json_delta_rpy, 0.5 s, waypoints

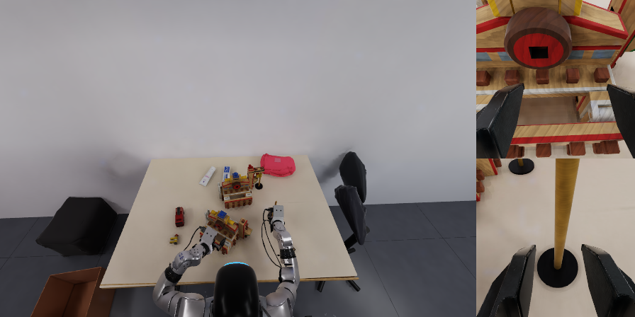R 437 -197 78, 87 -1 -50, -1 -100 -1, 36. L 292 86 118, 74 -47 -49, -53 -85 1, 66. Camera -61 -8 1004, 70 1 -72, 2 -100 1

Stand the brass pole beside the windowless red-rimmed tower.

{"right": {"position": {"x": 15.6, "y": -1.8, "z": -9.9}, "rotation": {"roll": -0.2, "pitch": 0.0, "yaw": 0.0}, "grip": 0.43}, "left": {"position": {"x": 1.7, "y": 6.0, "z": -3.5}, "rotation": {"roll": 1.3, "pitch": 0.2, "yaw": 1.3}, "grip": 0.82}}
